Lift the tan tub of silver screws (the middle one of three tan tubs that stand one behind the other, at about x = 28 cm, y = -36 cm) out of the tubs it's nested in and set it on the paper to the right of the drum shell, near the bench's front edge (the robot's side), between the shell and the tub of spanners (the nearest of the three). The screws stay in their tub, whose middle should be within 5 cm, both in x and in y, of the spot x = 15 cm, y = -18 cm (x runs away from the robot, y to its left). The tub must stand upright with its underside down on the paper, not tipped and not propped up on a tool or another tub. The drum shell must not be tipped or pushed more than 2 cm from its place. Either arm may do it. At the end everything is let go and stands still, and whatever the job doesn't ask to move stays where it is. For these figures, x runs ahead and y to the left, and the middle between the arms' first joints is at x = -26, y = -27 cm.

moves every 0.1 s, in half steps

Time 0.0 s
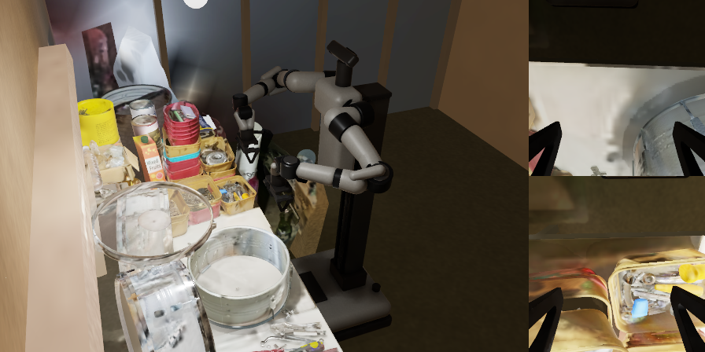C535 R484780686501600500533499405089e521722762 L513777603498600504536505407089e591721564

R499492491497514501494 L505490498
R495486483497528501494 L512478496
R499488485497522501500 L512480496e507438487
R500490489500518500494e490456505 L515482501e504428489
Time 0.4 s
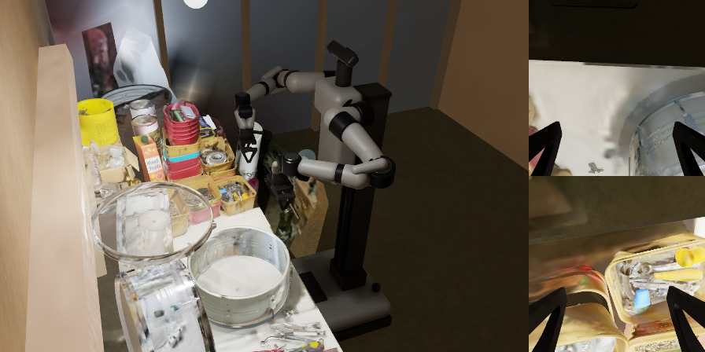C535 R483778683502600497518497402082e521721762 L515775601498600505537505407089e592714563

R496488488500518500494e486448503 L517478495
R485478488501518504500 L515470493
R481478487500518506500 L516474497
R489486483499518504494 L518476498
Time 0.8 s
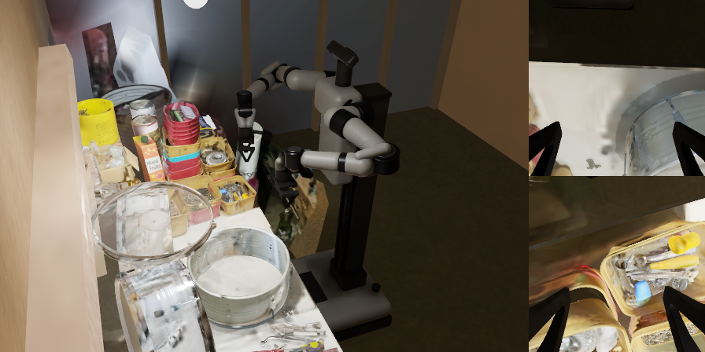C535 R482775680500600496505496400076e519715762 L517770600498600504537505407089e593700562

R489486483499520502494e489472494 L518476498
R488486485499520502500e486464493 L518474496
R478480486498518506500 L517474495
R474480484500520506495 L517472495
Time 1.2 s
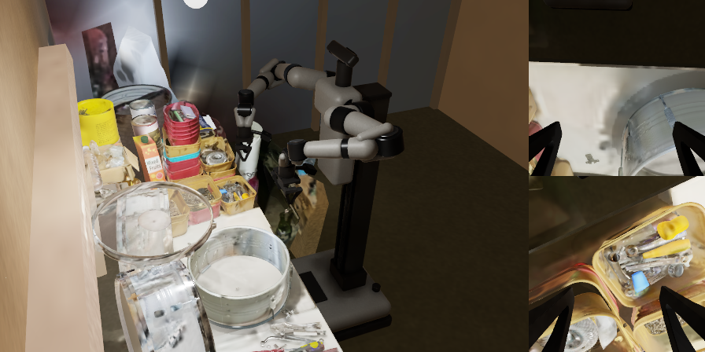C535 R480772676499600494492494400070e517712761 L520765598498600504537505407089e594686564

R481486483499522502495e487488489 L518474498
R483488481499522502500e485480488 L514470497
R478484486498516506500 L511476500
R471484485498518506494 L512484502
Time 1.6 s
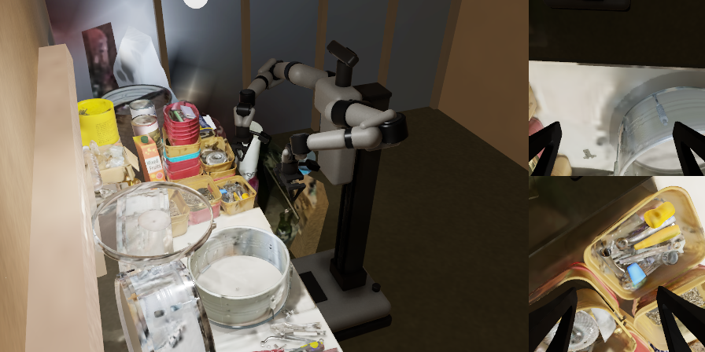C535 R478770672497600493480493402065e515711759 L522760596497600503537504407089e596677567

R476490483499522502494 L514488503
R476490483499524502500e483486483 L512486502
R483492490499516502500e486468486 L508488503
R472486490498518506494 L508496507
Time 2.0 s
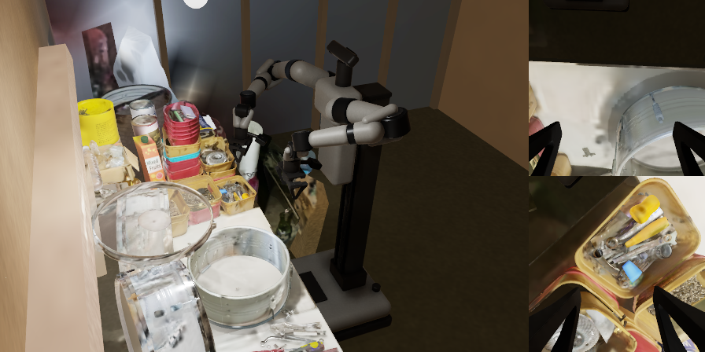C535 R476769668497600492467491406059e513711756 L523758596497600503537504407089e597674568

R464484487500522506494 L506500508
R473492482499524502500 L506500508
R485496488500516500500e485478484 L504500508
R480496491499516502494e485466484 L504500508e504512499
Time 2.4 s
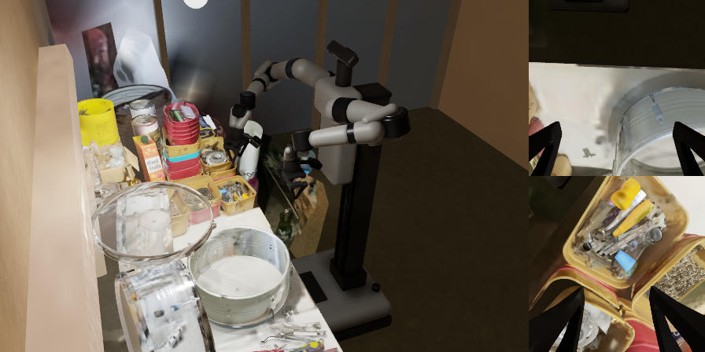C535 R472768665495600492455490411053e510711753 L524759597498600504537505407089e598674568

R467488490498522506494 L504500506e504512499
R461486484498526506500 L494496498
R480494484499516502500 L495496490
R481500489500516500495e484476479 L503504497
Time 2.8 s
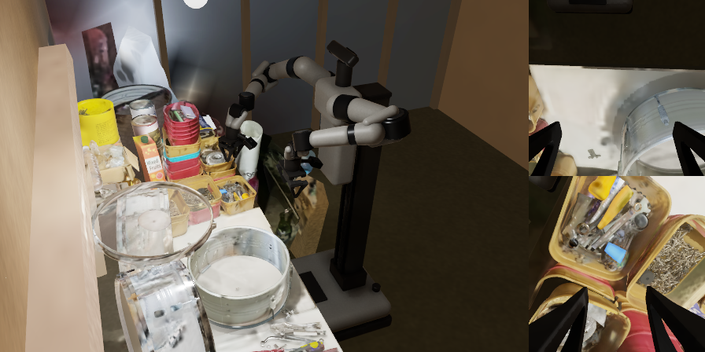C535 R467767662492599491443488419047e507710750 L524758598497600505535506407089e598675568

R477502492500522500495e483470477 L503502497
R465492485499524504500 L502502501
R472488484498516506500
R479500486497516501494
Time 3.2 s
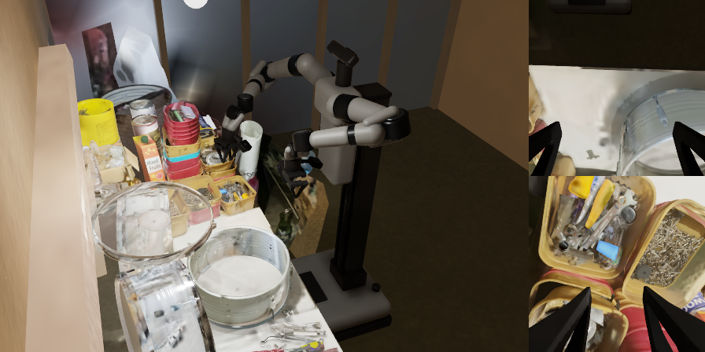C535 R463766659490599490433486427041e505708746 L524758597497600505536505407089e598676568

R476506491499522502494e487492478
R472508490499524502500e484490473
R474498489499516504500
R477498487497516503494
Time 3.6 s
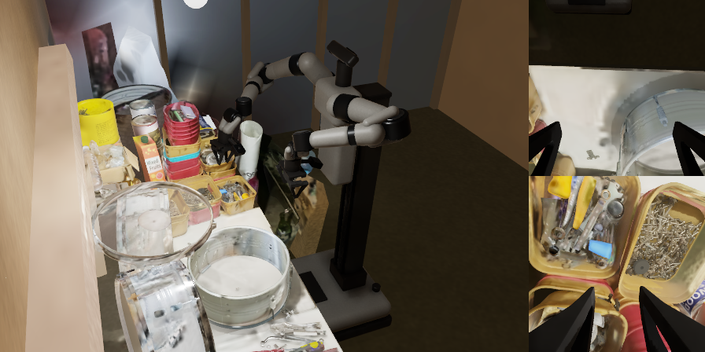C535 R459768657488599491424485437035e502708741 L524758597497600505536505407089e598676568

R480508491497518501494
R479512493499518502500
R481510493499516502500
R487512495499514502500e493496485
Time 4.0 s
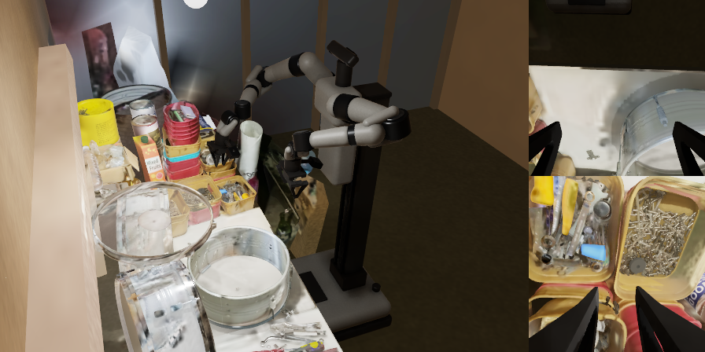C535 R456769655487599491418485445030e501710738 L524758597497600505536505407089e598676568

R488512498499514502494e494494487
R489510500499514502494
R488508498499514502500
R489510500499512502500
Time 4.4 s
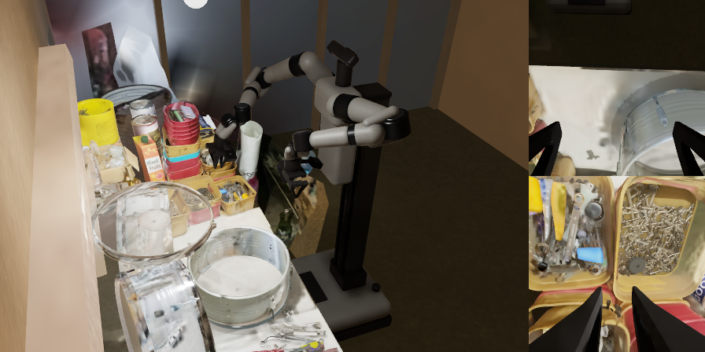C535 R454771654486599492413483454024e500711735 L524758597497600505536505407089e598676568

R493512502499512502500 Le503502510
R495512502499512502500 Le502502511
R495512502500508500500 L496496499
R493510502 L496496499
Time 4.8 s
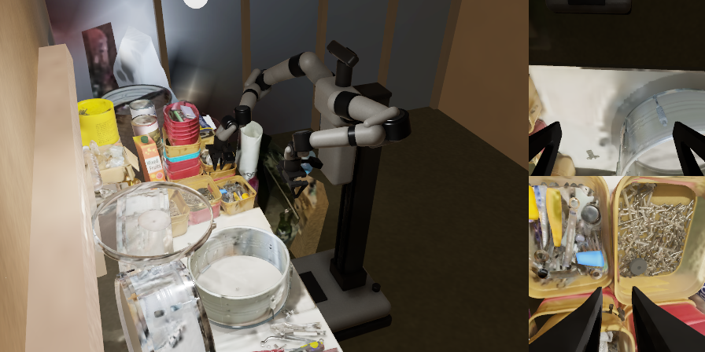C535 R454773653485599492410483459024e499712734 L524758597497600504536505407089e599676568

R492512504
R494512504 L503502503e500496513
R494512504 Le500496513
R492512504 L496496499e500494513
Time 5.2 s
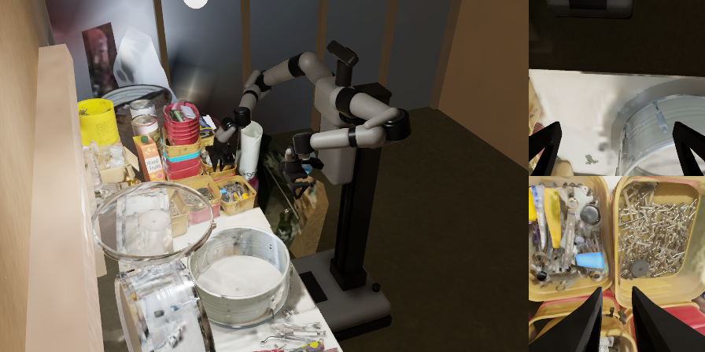C535 R454775653485599492410483460024e499713734 L526759598499600506537506407089e599676569

R492512504 L491492497
R494512504 L491492497
R492510504
R494506504 L502504501
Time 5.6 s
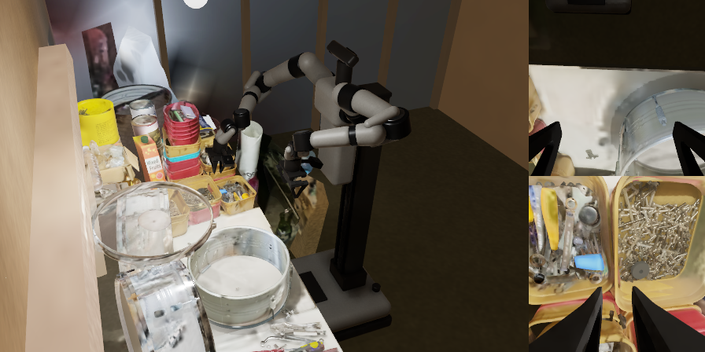C535 R454777653486599492410483460024e499714733 L524758597497600504536505407089e599676570

R495504502
R495502502
R494500504
R494502504
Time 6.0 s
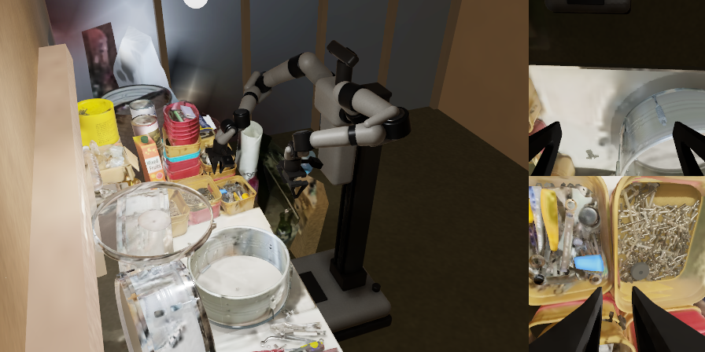C535 R453777653485599491410483460024e499715733 L524758597497600504536505407089e599676570

R494502506
R496502505
hold
hold
R498512499
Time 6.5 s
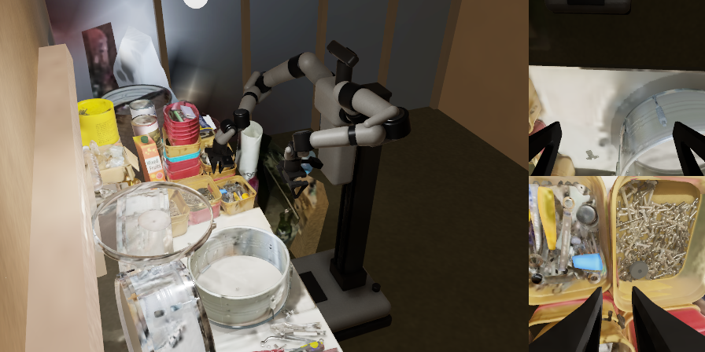C535 R453777653485598492410483460024e499715733 L524758597498600504536505407089e599676570

R499524497
R499532497
R503530492
R500522494
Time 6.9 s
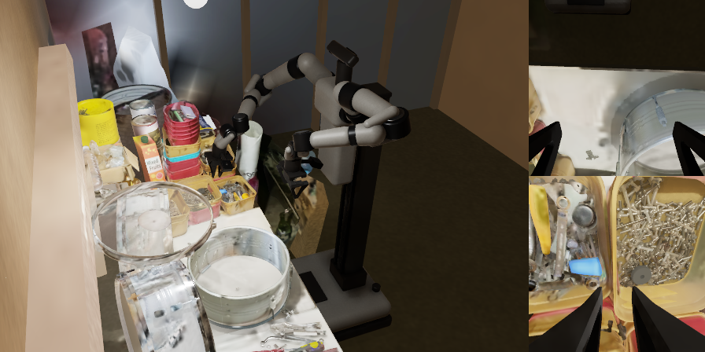C535 R452782653485598492410483460024e499717732 L524758597498600504536505407089e599676570

R502520494
R501520496
R501520496
R499518496
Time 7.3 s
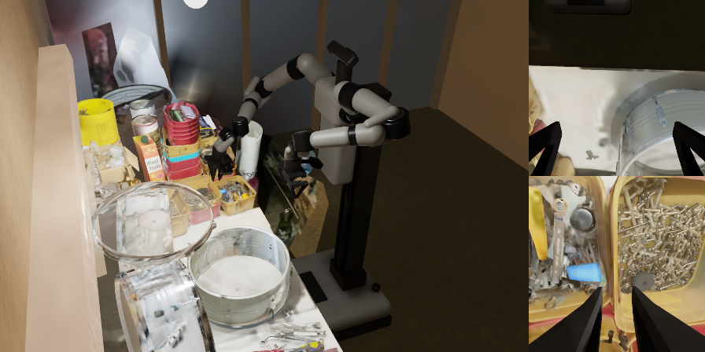C535 R452786653485598492410483460024e500720731 L524758597498600504536505407089e599676570

R499514496
R501514496
R501512496500502500500
R501512496
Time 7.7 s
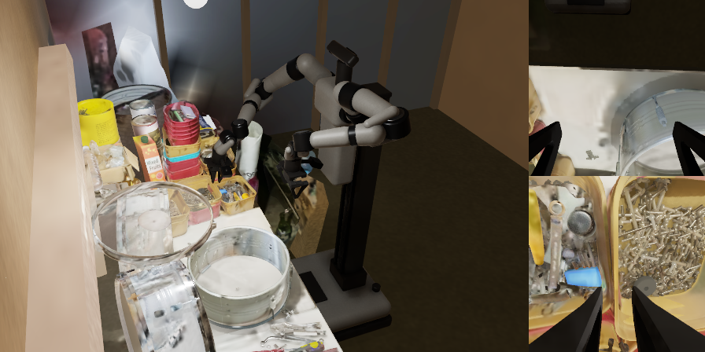C535 R452788652485598492410483461024e500721730 L524758597498600504536505407089e599676570

R501510496
R499510497
R499510497
R499510497
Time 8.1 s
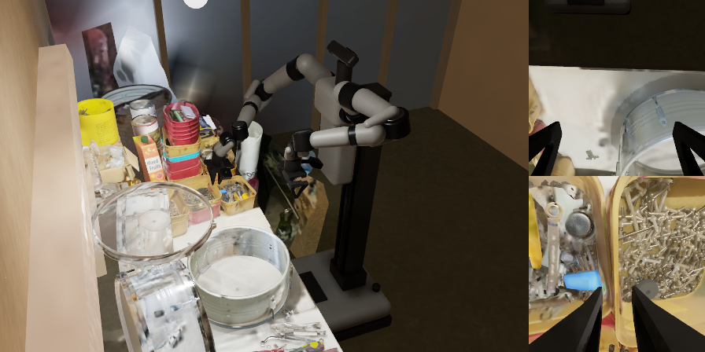C535 R451790652485599492409483461024e500722730 L524758597498600504536505407089e599676570

R499508497
R499508497
R499510497
R499510497
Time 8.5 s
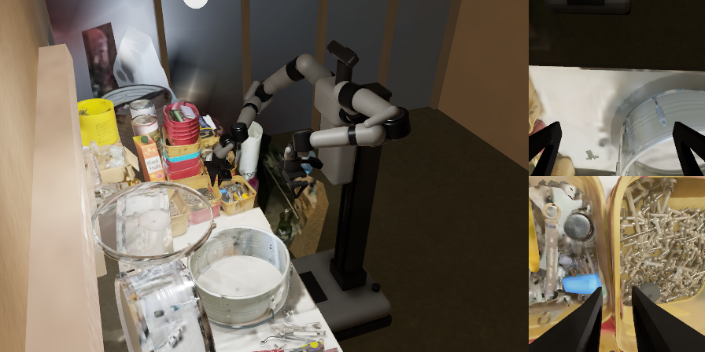C535 R451792652485599493409483461024e500723729 L524758597498600504536505407089e599676570

R499510496
R499506497
R499502496500500500476
R501500498500500500476
